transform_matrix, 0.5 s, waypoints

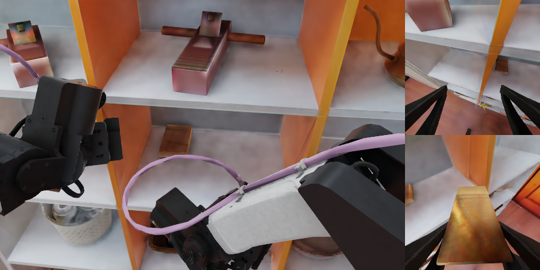R 268 -104 86, 73 -42 -54, -56 -82 -12, 66. L 304 202 249, 84 29 -47, 30 -95 -4, 89. Camera -132 -48 617, 78 7 -62, 8 -100 0
right matrix: 0.393 -0.562 0.728 0.268 -0.393 -0.818 -0.419 -0.104 0.831 -0.122 -0.542 0.086; gripper: 0.066
left matrix: 0.456 0.303 0.837 0.304 0.109 -0.952 0.286 0.202 0.883 -0.039 -0.467 0.249; gripper: 0.089

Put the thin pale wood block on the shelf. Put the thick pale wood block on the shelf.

right matrix: 0.301 -0.635 0.711 0.407 -0.229 -0.772 -0.593 -0.080 0.926 0.016 -0.378 0.081; gripper: 0.025
left matrix: 0.402 0.417 0.815 0.341 0.196 -0.909 0.369 0.279 0.895 0.012 -0.447 0.357; gripper: 0.090
